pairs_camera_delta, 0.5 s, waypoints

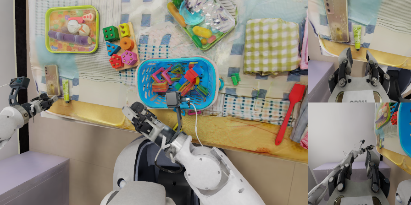R -71 18 504, -79 -58 21, 29 -5 95, 34. L -431 -18 772, 25 -40 88, 94 -11 -32, 41. Camera 701, -31 11 -95

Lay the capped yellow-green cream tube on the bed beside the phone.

done
